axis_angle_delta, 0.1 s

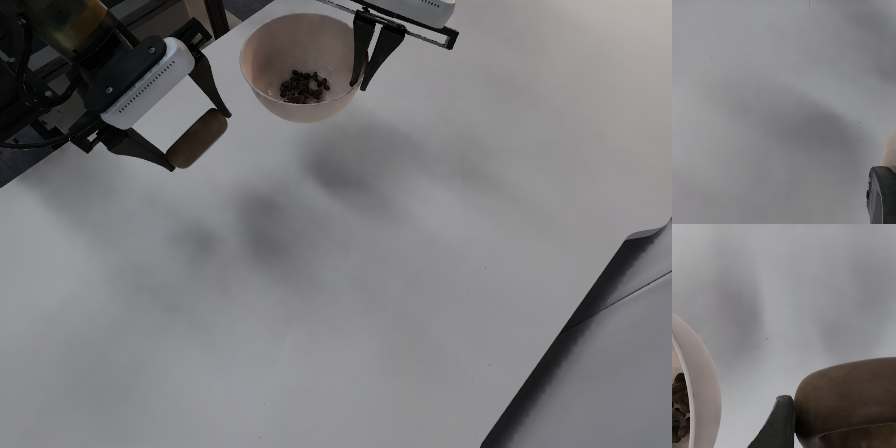R 286 -197 147, 42 22 -88, -15 -94 -31, 76. L 371 -15 146, 9 -58 -81, -87 -45 23, 4. Camera 611 -330 545, -30 34 -89, 75 66 0

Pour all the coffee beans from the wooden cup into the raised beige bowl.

right position: -0.5 0.3 -1.2; rotation: 0.04 0.95 -0.32 10.3; gripper: 3.5
left position: -0.6 -0.6 -1.5; rotation: 0.00 0.78 -0.62 1.8; gripper: 0.0
